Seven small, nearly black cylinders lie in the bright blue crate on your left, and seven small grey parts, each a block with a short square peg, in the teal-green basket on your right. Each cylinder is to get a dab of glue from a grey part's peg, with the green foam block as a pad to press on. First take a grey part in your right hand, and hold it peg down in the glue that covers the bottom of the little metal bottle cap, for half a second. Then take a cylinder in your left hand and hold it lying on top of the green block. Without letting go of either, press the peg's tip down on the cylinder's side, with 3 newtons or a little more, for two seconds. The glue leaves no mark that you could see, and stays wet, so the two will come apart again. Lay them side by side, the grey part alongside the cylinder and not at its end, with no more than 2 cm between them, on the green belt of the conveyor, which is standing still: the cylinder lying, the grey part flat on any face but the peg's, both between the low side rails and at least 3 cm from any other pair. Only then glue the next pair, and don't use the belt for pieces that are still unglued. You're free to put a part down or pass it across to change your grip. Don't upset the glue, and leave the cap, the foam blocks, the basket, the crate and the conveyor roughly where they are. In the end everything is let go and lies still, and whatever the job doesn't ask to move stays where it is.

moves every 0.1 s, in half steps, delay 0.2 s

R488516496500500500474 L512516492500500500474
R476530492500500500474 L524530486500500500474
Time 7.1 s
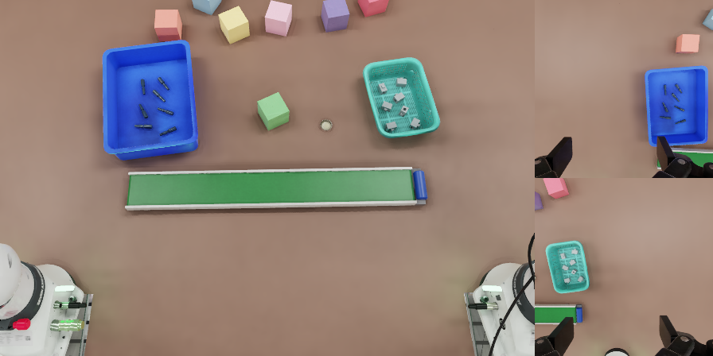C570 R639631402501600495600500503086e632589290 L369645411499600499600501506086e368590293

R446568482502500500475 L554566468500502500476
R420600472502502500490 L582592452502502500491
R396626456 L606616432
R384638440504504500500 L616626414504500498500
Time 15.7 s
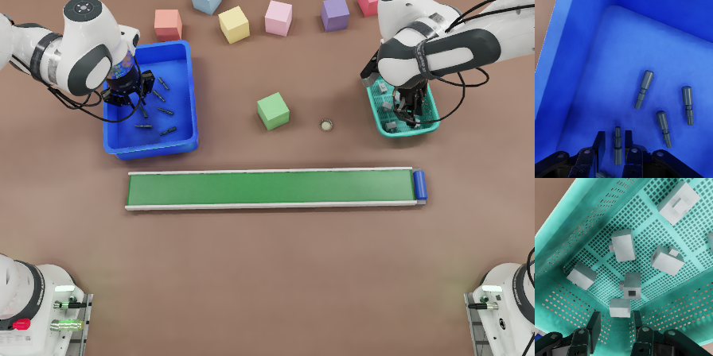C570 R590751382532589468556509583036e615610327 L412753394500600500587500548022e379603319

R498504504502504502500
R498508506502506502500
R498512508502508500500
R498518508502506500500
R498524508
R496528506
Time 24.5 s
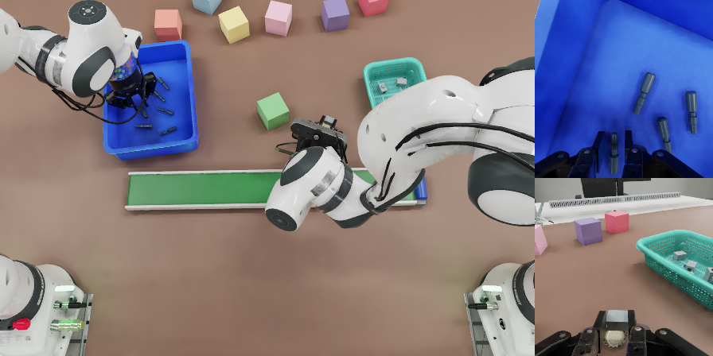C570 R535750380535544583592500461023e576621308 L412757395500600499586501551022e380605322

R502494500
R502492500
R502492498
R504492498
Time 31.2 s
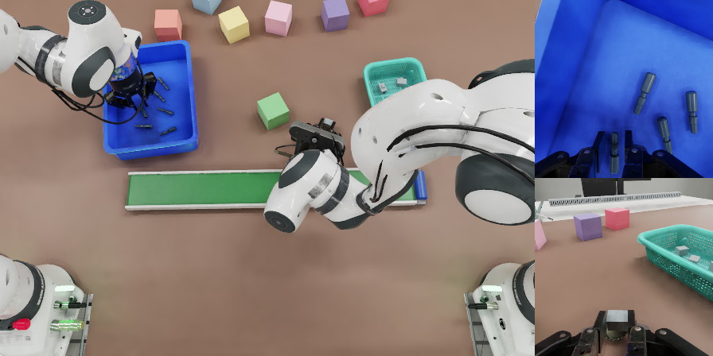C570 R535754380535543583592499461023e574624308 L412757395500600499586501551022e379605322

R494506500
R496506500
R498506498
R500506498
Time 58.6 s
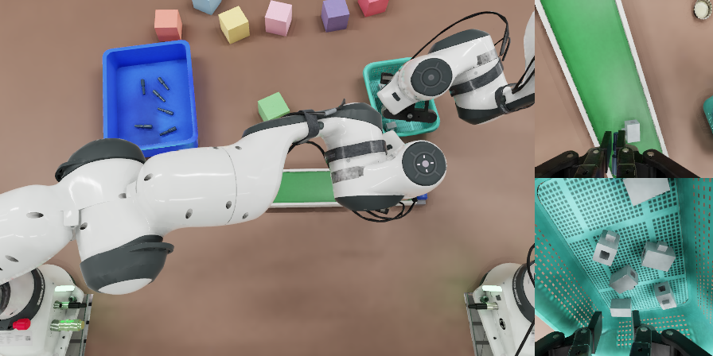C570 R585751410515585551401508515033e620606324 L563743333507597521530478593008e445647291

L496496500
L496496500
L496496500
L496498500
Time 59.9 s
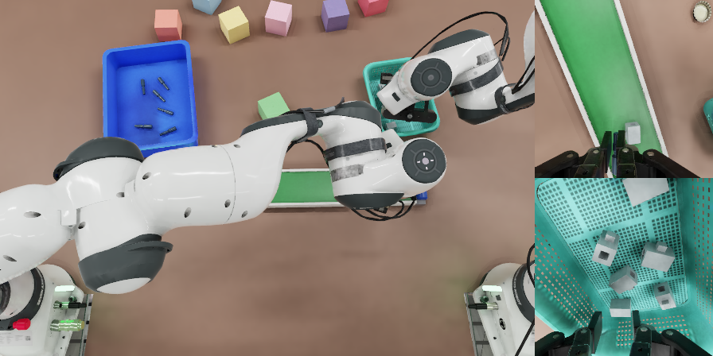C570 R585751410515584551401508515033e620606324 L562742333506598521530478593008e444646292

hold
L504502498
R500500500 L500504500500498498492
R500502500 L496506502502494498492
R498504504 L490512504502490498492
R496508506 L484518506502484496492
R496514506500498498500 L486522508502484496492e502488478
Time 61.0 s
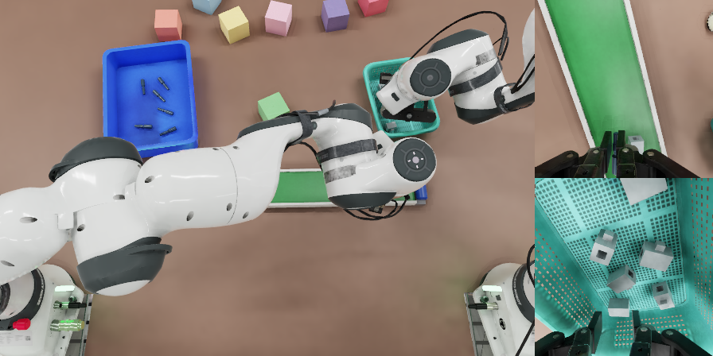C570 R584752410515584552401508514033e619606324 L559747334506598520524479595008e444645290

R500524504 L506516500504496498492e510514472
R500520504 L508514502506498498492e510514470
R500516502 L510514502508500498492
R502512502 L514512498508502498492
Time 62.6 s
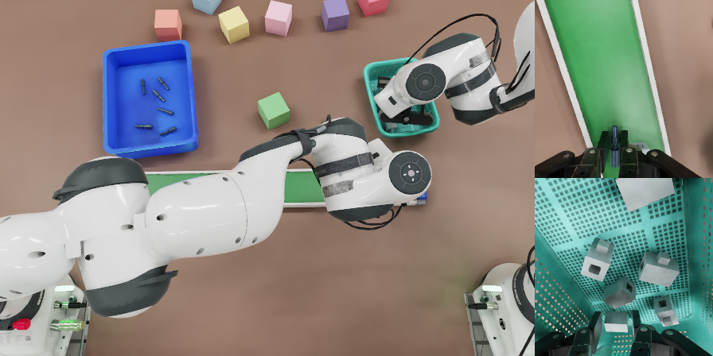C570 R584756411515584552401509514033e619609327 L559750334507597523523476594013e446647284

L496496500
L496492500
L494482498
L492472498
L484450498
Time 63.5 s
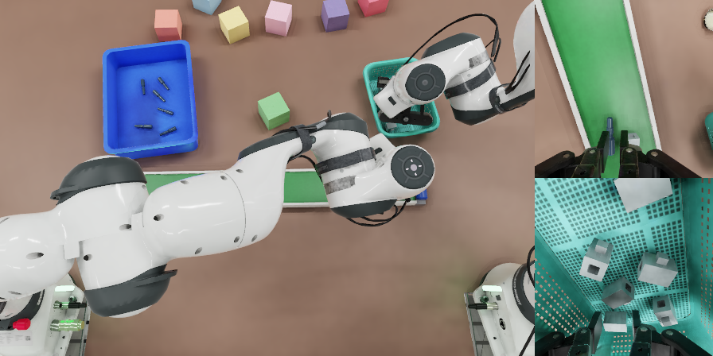C570 R584756411515584552401509514033e618609327 L561744336509597523522475594013e445644284

L340456521490496508500
L310476527488496506508
L294486525488496504508
L282492523486496504508
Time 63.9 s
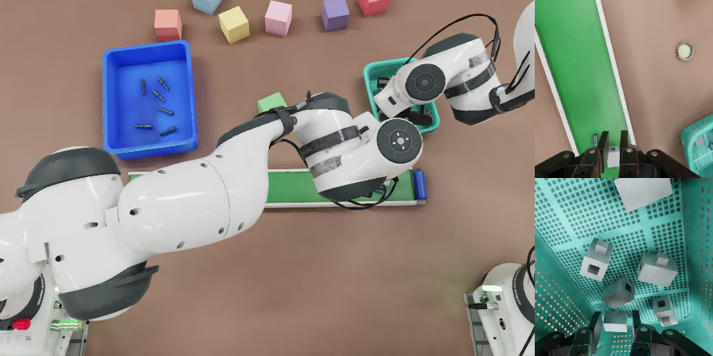C570 R584756411515584552401509514033e618609327 L550736342507597523521476595014e440633283

L276492519486496502500
L276490517484496502500
L280490515484496500500
L284488513484498500500
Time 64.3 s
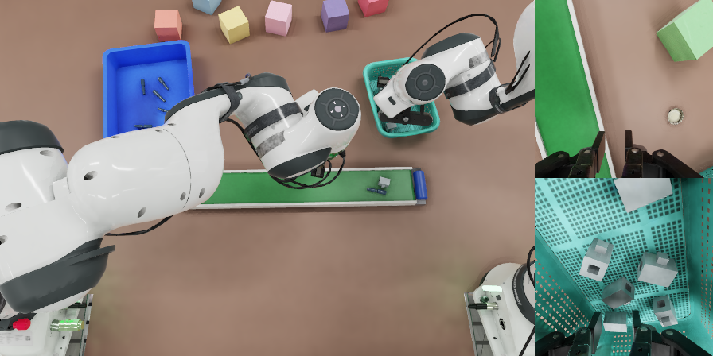C570 R584756411515584552401509514033e618609327 L523736352503598520518480596022e430617284

L290488513486498498500
L294488511486498498500
L298488509486498496500
L300488509486498496500
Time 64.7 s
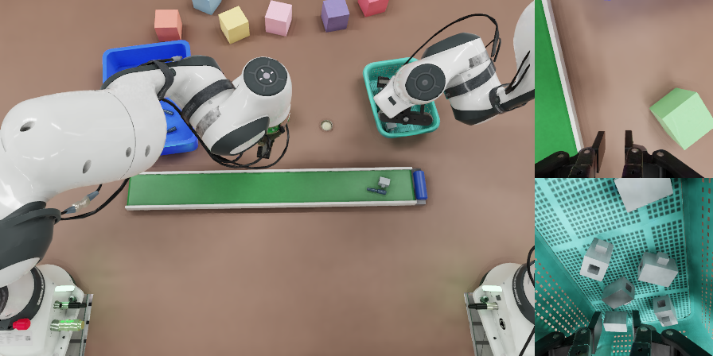C570 R584756411515584552401509514033e619609327 L490736363500599514514486598022e416605288

L304488509486498496500
L308490507488500496500
L312490507488500496500
L316490507488500494500
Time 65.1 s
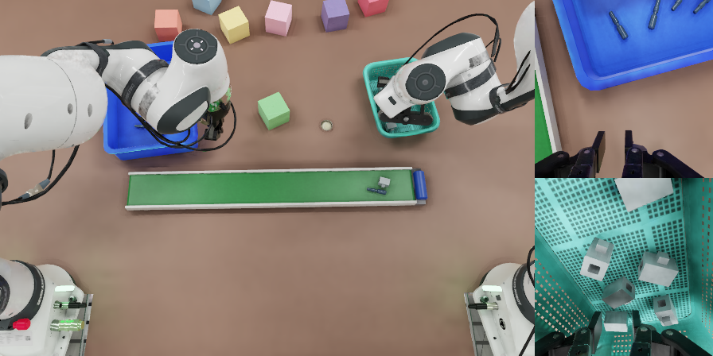C570 R584756411515584552401509514033e619609327 L464736371499600510511491599022e405599292

L320492509488500494500
L328502509490500494500
L338516507490500494500
L374542496492500494500
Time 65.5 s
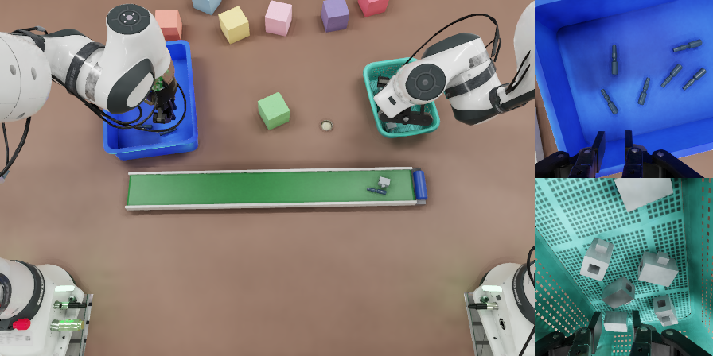C570 R584756411515584552401509514033e619609327 L435736380498600505508495600022e394595295

L408564488492502494500
L450576480496504496500
L478586476
L496580474
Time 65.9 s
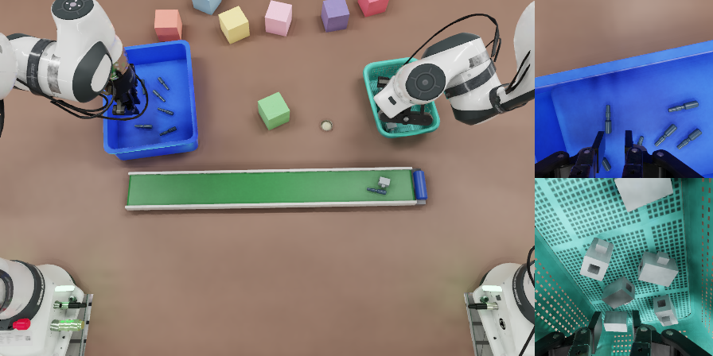C570 R584756411515584552401509514033e619609327 L414740385501600501506499600022e390595299

L502570472
L502550476
L502532480
L502516482
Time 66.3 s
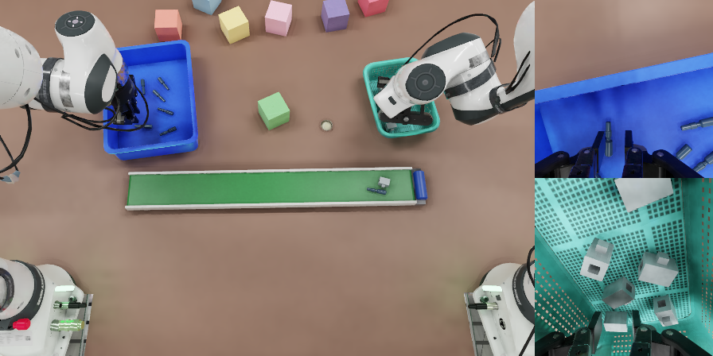C570 R584756411515584552401509514033e619609327 L412751383500600501507499600022e396599304

L502508484
L504506482
L504506482
L504506480
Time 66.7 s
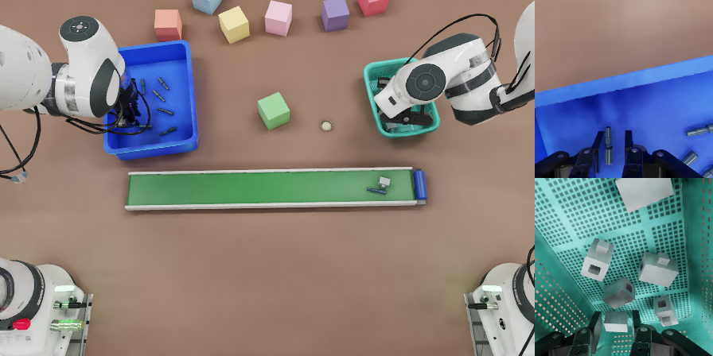C570 R584756411515584552401509514033e619609327 L411752383500600501507499600022e398600305

L504506482
L500504484
L498500486
L498498492
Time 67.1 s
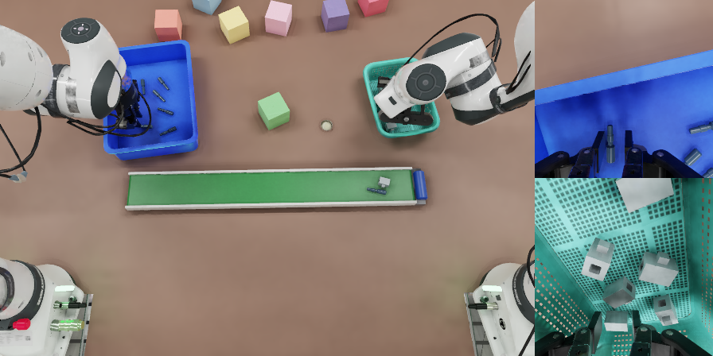C570 R584756411515584552401509514033e619609327 L412753382500600500508500600022e398600305

L500496494
L502494498
L502492498
L502492498
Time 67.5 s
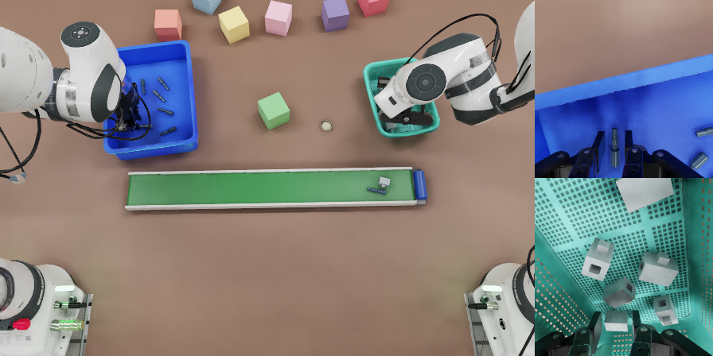C570 R584756411515584552401509514033e619609327 L412754381500600500509500600022e397600305

L504492498
L502494498
L502496496
L500498496
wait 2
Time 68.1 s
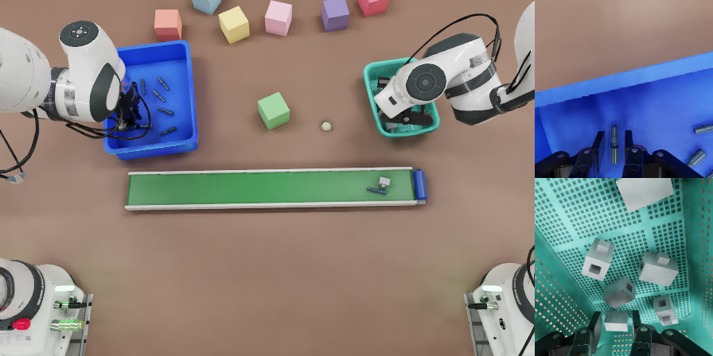C570 R584756411515584552401509514033e619609327 L412753381500600501508499600022e397600305

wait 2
L498502502
R502502502 L498504502
L498508502
R502502504500502500500 L496512502
R502502504 L498516502
R500502504 L498520502
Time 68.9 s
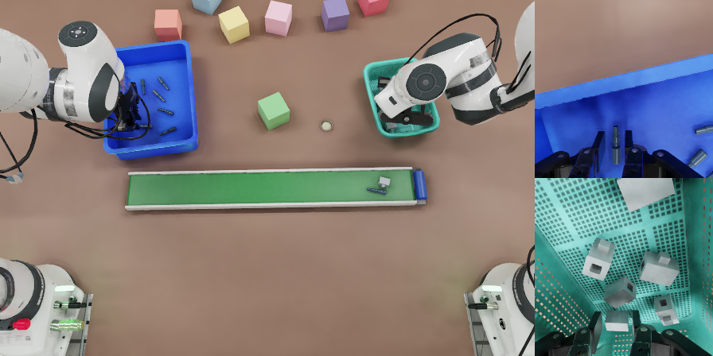C570 R585756411515584552401509514033e619609327 L412753381501600500509500600022e397600305

R500502504500502500467 L498522504
R500502504500502500467 L496522504
R498502502500502500469 L496522506
R498502502500502502477 L496522506
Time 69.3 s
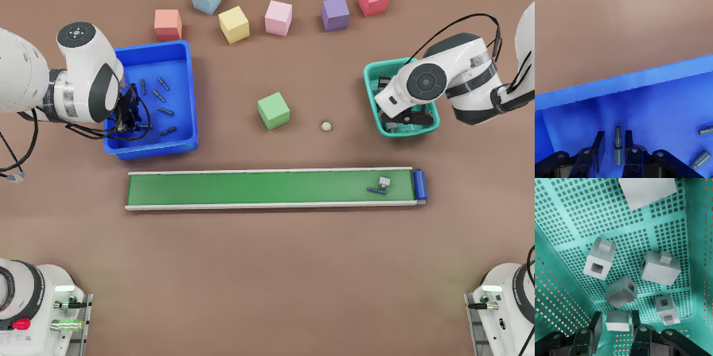C570 R585756411515584552401509515024e619609327 L412754380502600499509500600022e396600305

R498498502500502502477 L496522508
R498496502500502502477 L496520508
R498482502 L494520510
R498468502 L494520510
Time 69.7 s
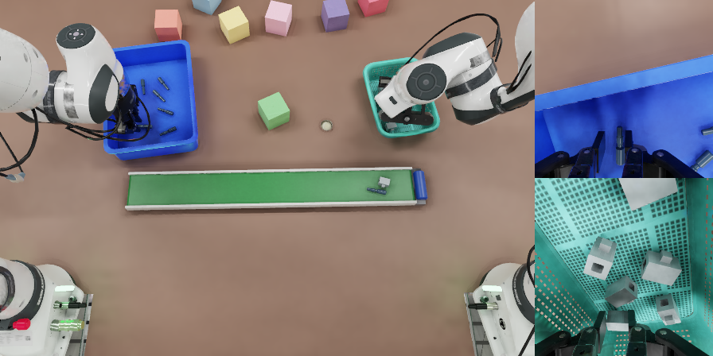C570 R585756411515584552402509515024e619608327 L412754380502600499509500600022e396600306

R496438500500504502490 L494520510
R494412496500504504490 L496518508
R484394484506520514490 L498516508
R476386472510536524490 L500510508
R466410458516558536490 L502502508
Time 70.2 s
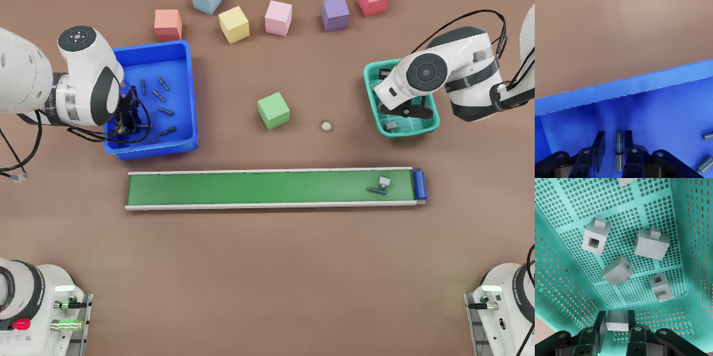C570 R584749413516584552402507519024e619606323 L411756380501600500508500600022e397601306

R458436450522576544490 L504498508
R454466448526584550490 L504496504
R448486450528588552490 L502496500
R444496454530588554490
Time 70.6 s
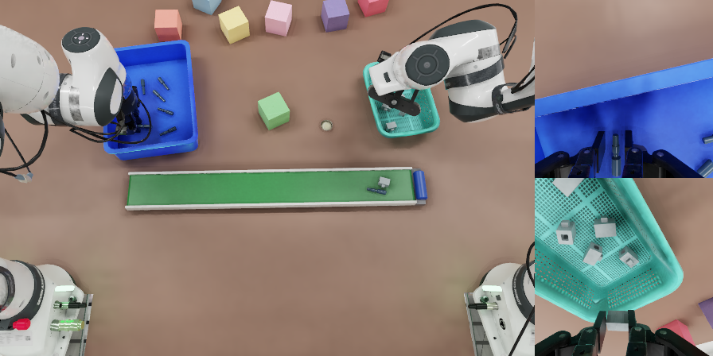C570 R579736410516582555412487546024e619599314 L411757381500600501509499600022e399602307

R444496458532586556490 L500498496
R442494462536586558490 L500498496
R442494464538584560490 L500498496
R440494466540584562490 L500498496
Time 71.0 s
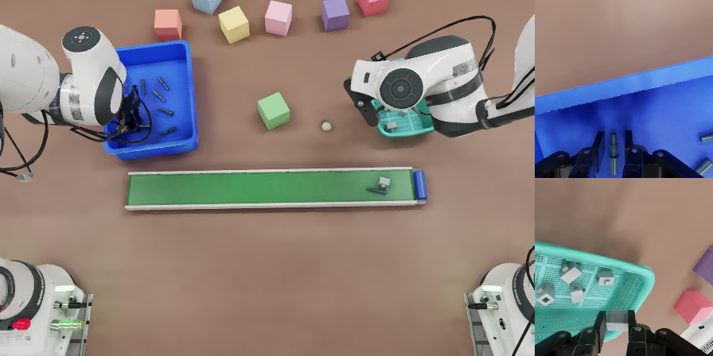C570 R570735402520578559455454577024e615598311 L411757381500600501509499600022e399602307

R436498466542584564490 L500498496
R434500466544584568490 L500498496
R432506466544584570490 L500498496
R428512468544582572490 L500498496
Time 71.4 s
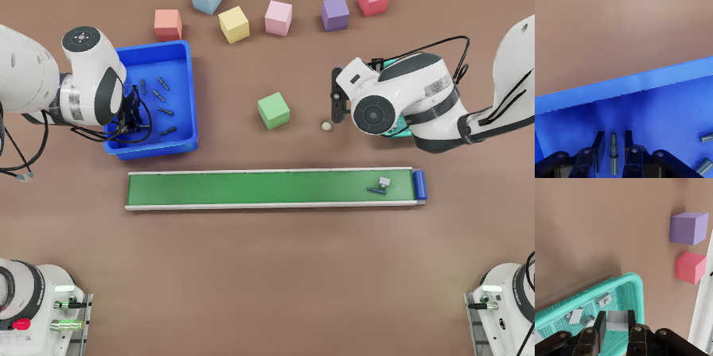C570 R563733397524573564503434575024e611598309 L411757381500600501509499600022e399602307

R426514470544582574490
R422516472542582578490
R420518470542582580490
R420520468542580582490
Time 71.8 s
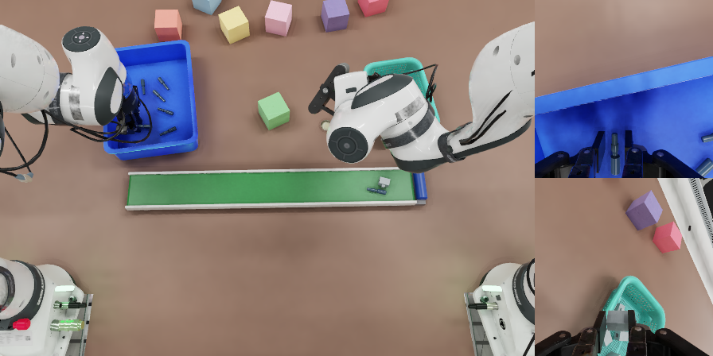C570 R555731391527566570556430544024e606599307 L411757381500600500509500600022e399602307

R420520468544578584490
R422530466546574582490
R424538466546572580490
R432562470540560568490
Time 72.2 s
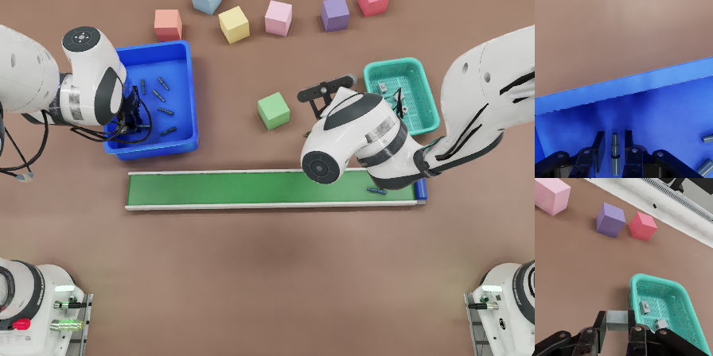C570 R544731385529559575592462494024e598603308 L411757381500600500509500600022e399602307

R440582476534550554490
R458594486522534534490
R470598496512520520490
R480588504506510510490
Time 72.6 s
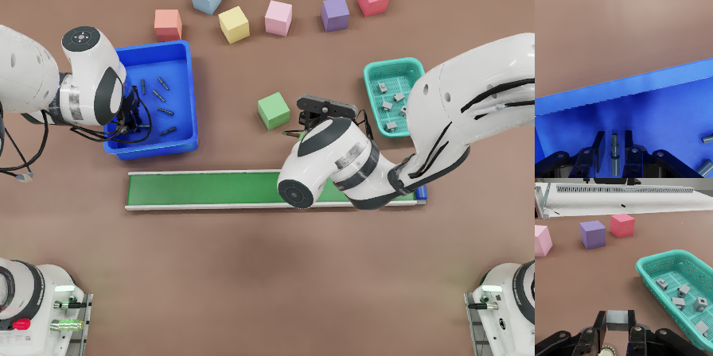C570 R537737380533553578593495465024e590609311 L411757381500600500508500600022e399602307

R484572510504504506490
R486552510504500504490
R484540508
R484528506
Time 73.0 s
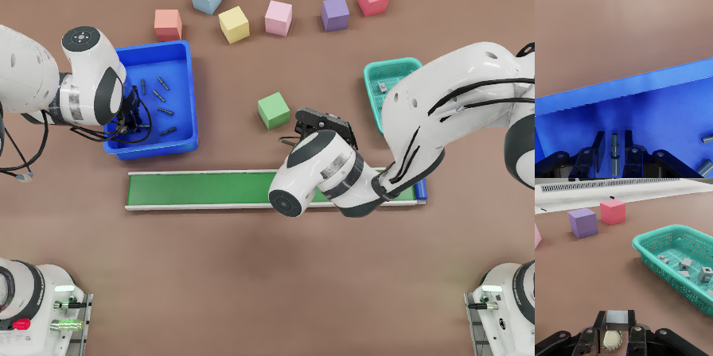C570 R537748379535554577591498460024e585616314 L411757381500600500508500600022e399602307

R482522504
R482518506
R484516506
R484518506
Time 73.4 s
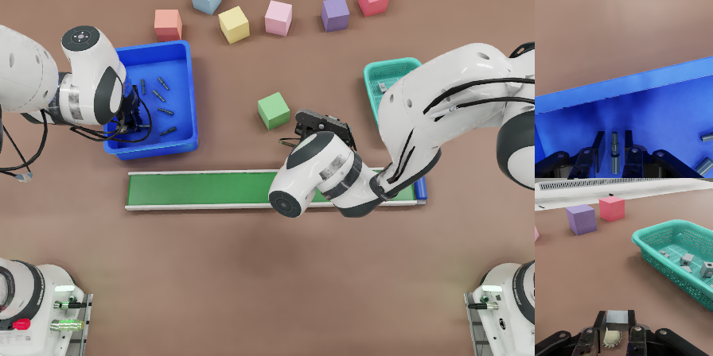C570 R537749379535554577591498460023e584617315 L411757381500600500508500600022e399602307

R486518506
R486518504
R490514502
R494508502
hold
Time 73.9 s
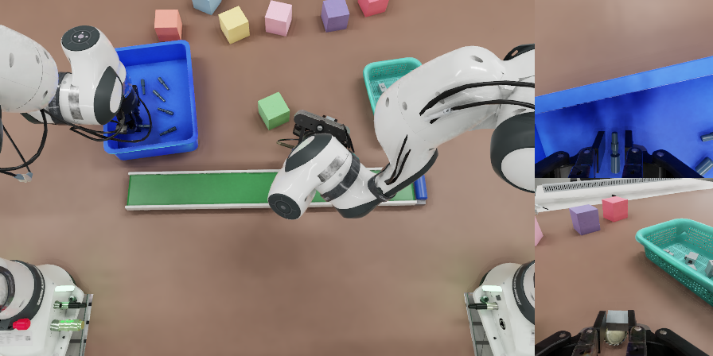C570 R535751380534553578592500461023e583619315 L411757381500600500508500600022e399602307

R500496502
R502494500
R502494500
R504496498
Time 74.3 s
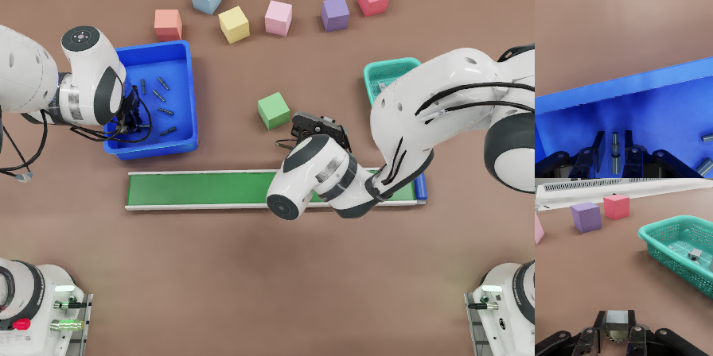C570 R534751380533553578592500461023e582620316 L411757381500600500508500600022e399602307

R504496498
R504496498
R504496498
R504496498
R502496498
R502496498
R502496498
R502496498
R502496498
R502496498
R502496498
R504498498
hold
R502502498
R500506498
R500510500
R498512500
R498514500
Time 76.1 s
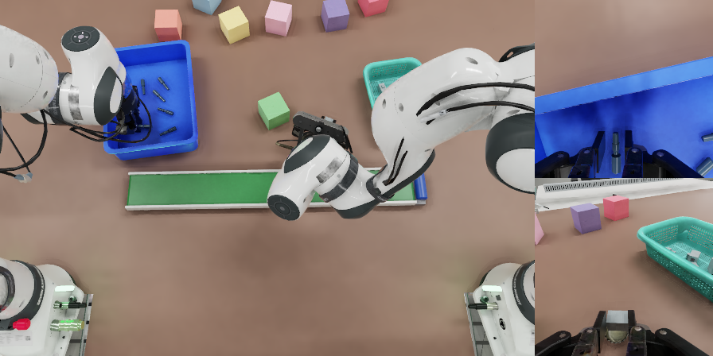C570 R535752380534553578592499461023e582620316 L411757381500600500508500600022e399602307

R498516500
R498518500
R496520502
R496522502
R496522502
R494522502
R494522502
R494522504
R494522504
R494522504
R494520502
R494518504
R494512506
R494508504
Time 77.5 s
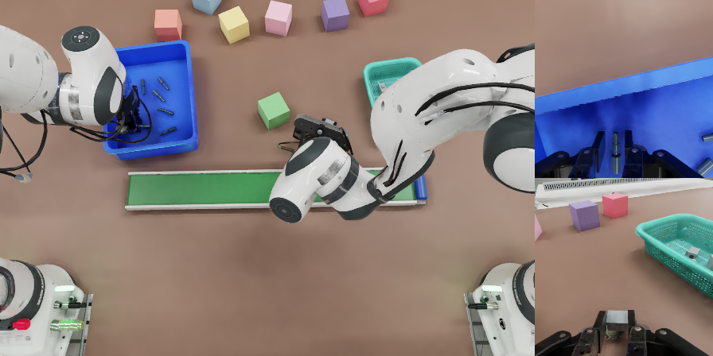C570 R535753379533553578592500461023e582621316 L411757381500600500508500600022e399602307

R496506502
R498504498
R500504496
R500504496
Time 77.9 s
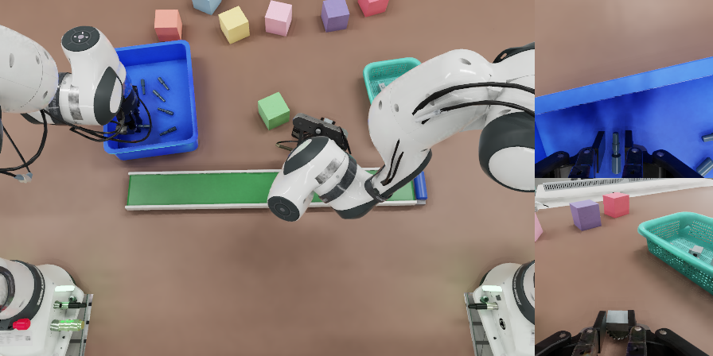C570 R535754380533553578592500461023e581621317 L411757381500600500508500600022e399602307

R500504496
R500504496
R500504496 L500500500500500502478
R500504496 L500500500500500502478
R500504496 L500500500500500502480
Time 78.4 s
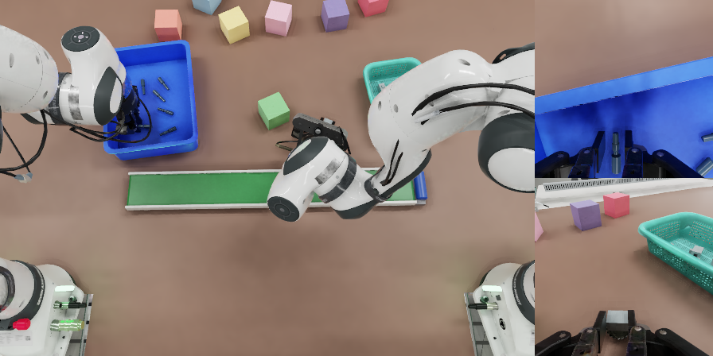C570 R535754380533552578592500461023e581622317 L411757381500600500508500600020e399602307

R500504496 L498500500500500500492
R500504496 L498502500500500500492
R500504496 L496502502500500500492
R500504496 L498500502
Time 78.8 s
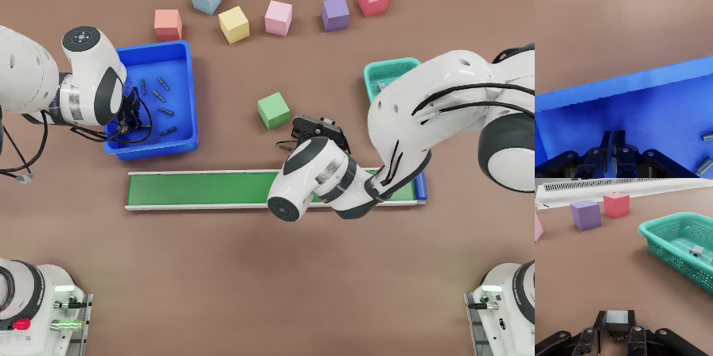C570 R535754380533552578592500461023e581621316 L411757381500600500508500600008e398602307

R502504496
R502504496
R502504496
R502502498
R502500498
R502488498
R502476498 L498498502
R502462498 L498490502
R502448500 L500480500
R502438500 L500456500
R504430500 L504436496
R500422496 L524408492496508500492
R498420492498496498490 L546390486494516498492
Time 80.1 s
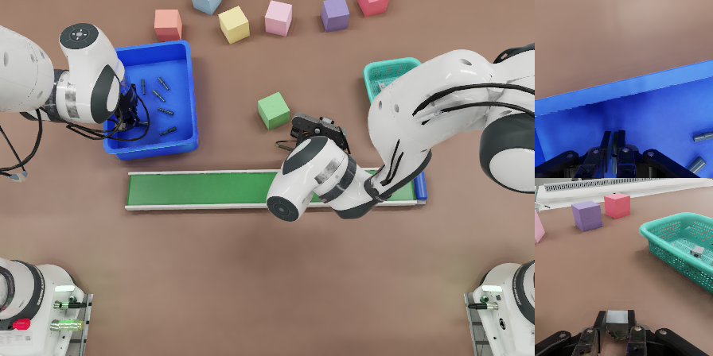C570 R534753380533553578592501461023e582621316 L410754383499600502508498600008e397600305

R482418484498488498490 L594398490494538498492
R468418476498482498490 L632412496496554500492
R456418466498476496490 L664444507498570502492
R446418462500470496490 L684474515498582506492
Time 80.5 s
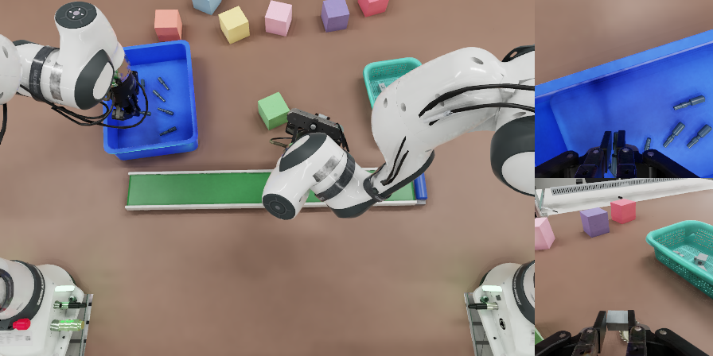C570 R530747379530553579593502463023e583618314 L417740383500600502519498598008e390595299

R440418462502468496490 L692498521498590508492
R438418464504464496490 L694516529500592512492
R436418468504464496490 L696530537500594512492
R438418470506464496490 L698536537500594512492
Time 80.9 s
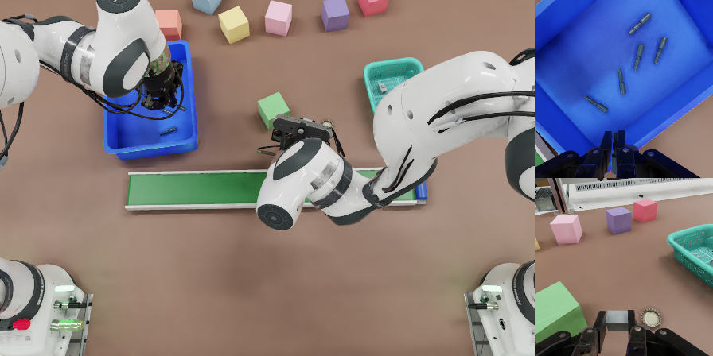C570 R519741373521555581597501474023e584614310 L443731383502600503556496583008e393596297

R442420472506466496490 L698538537498592512492
R446422474506466496490 L698536537498590510492
R458428480506472496490 L682538535498584508492e598602564
R468434486506476496490 L668538533498578508492e586604564
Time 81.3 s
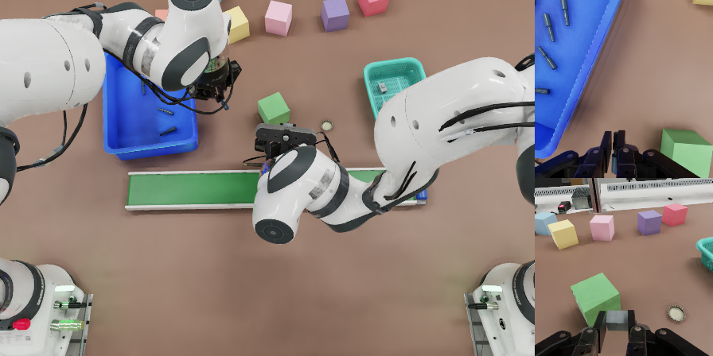C570 R507736368508555583599501490023e584612307 L471730386501600506587497549008e407604301

R484440492506482496490 L630548526498562508492
R492446498506486496490 L600556522496548508492
R500452502506490498490 L564566514496530506492
R506454504506490498490 L540570506494520506492
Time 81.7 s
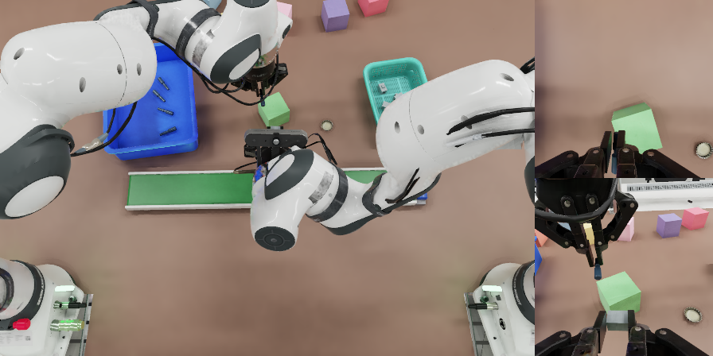C570 R501732365500556583600501499023e585611305 L494731390502600507599497515008e417614307

R508462510508492498490 L524568498494512506492
R510468514508492498490 L518562494494510504492
R510476520506494498490 L516554492494508504492
R512486528506496498490 L516550494496508502492
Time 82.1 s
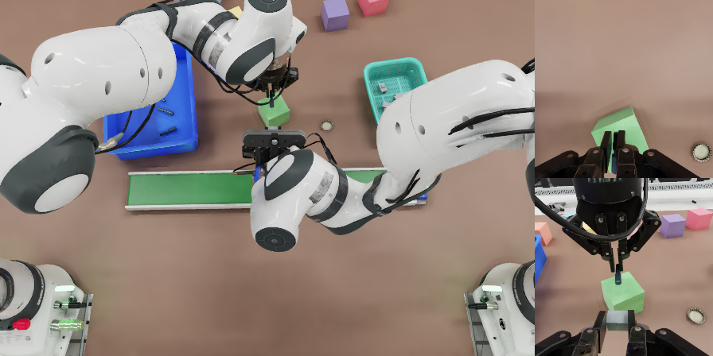C570 R500732364499555583600501501023e585610305 L498738392500600507600499507008e421620310

R510492528506496498490 L516548494496508502492
R508500526504496498490 L516548494496508500492
R504500518 L518546494496506500492
R500498516 L518544494496506500492
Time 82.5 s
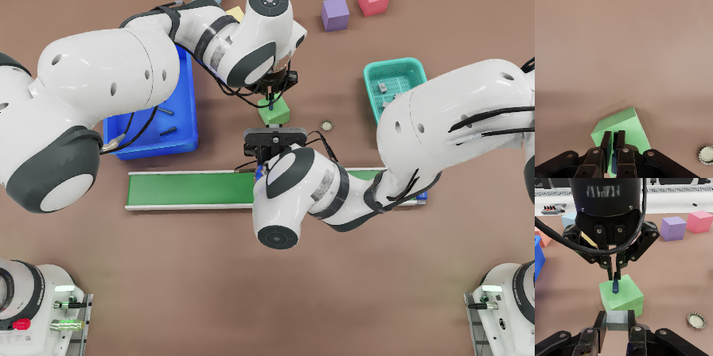C570 R501733367499554584600500501023e584611306 L498740392500600507600500506008e422621311

R498488514 L518540494496506500492
R496482516504496502490 L518538494496506500492
R496478516506498502490 L518536494496506500492
R496478516506498504490 L518536494496506500492
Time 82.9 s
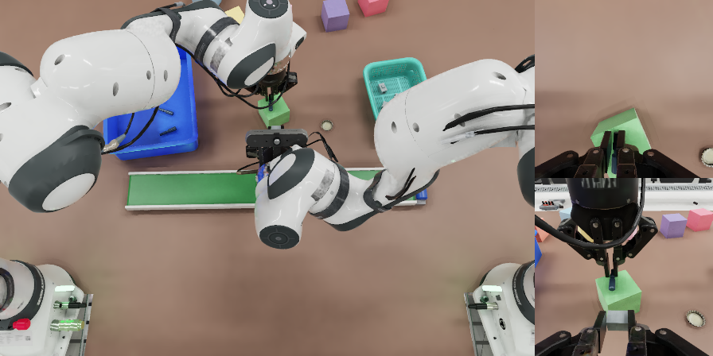C570 R502735367499555584600499502023e584612307 L498741392500600507600500506008e422621311

R496478516506498504490 L518532496496506500492
R496478514504498502490 L516524498
R500480512 L512512500
R502484510 L508510496
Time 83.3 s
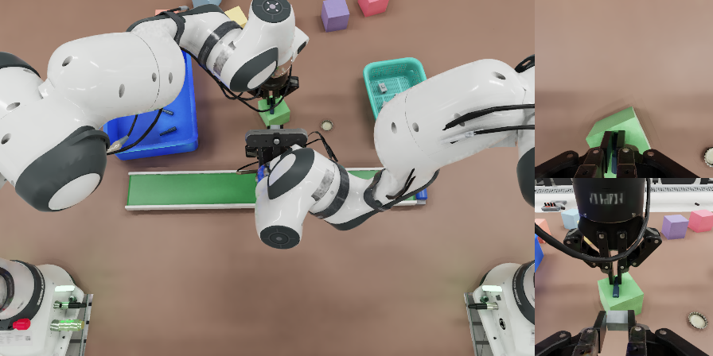C570 R501735367498554584600500503023e584612307 L499744391499600506600501503008e423623312

R504486506 L504510496
R504488500 L504510494
R502490498 L504510494
R502490496 L504510494
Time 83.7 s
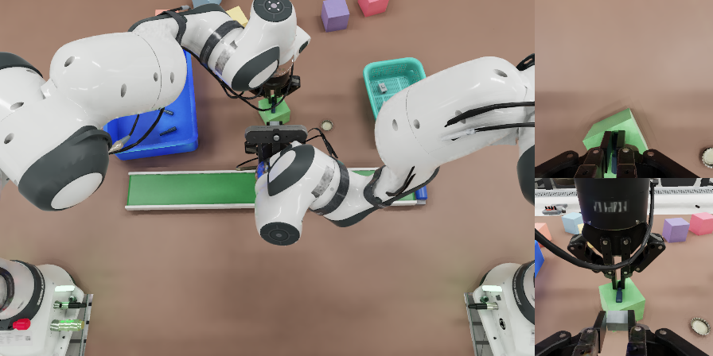C570 R501734369498553584600500503023e584612307 L500744392500600506600500503008e423624312

R504492494 L502510494
R504496494 L502510494
R506500496 L502510494
R508502498 L502510494
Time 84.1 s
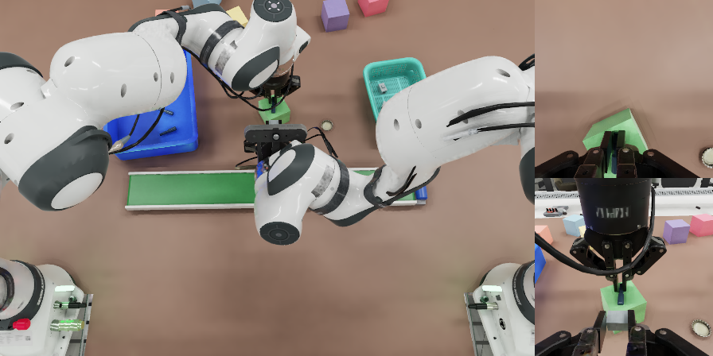C570 R500733369497553585600501503023e584611307 L500744392500600506600500503008e423624312

R506502498 L502510494
R504500500 L502510494
L502510494
L502510494
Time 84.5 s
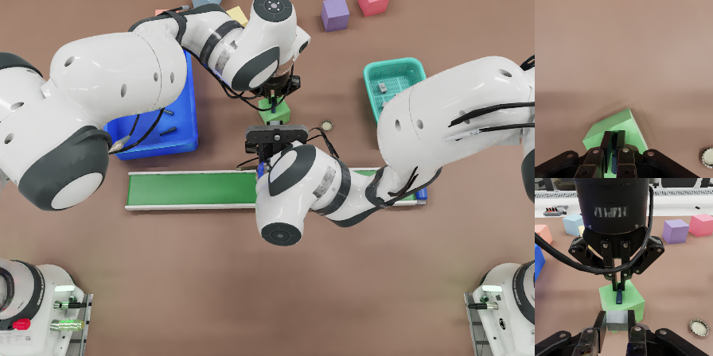C570 R501733369497553585600500503023e585611307 L500744392500600506600500503008e423624312

L502510494
L502510494
L502510494
L502510494
